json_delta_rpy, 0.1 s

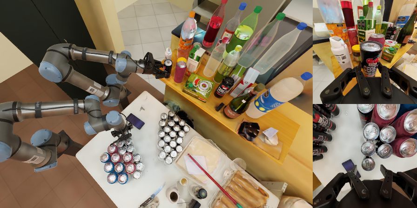R 367 76 157, 0 1 -100, -35 -93 0, 77. L 364 521 432, 55 75 -37, 81 -59 0, 53. Camera 710 6 1180, -28 34 -90, 75 66 1

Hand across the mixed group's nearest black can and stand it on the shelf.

{"right": {"grip": 0.87}, "left": {"position": {"x": 0.3, "y": 2.0, "z": -0.7}, "grip": 0.15}}
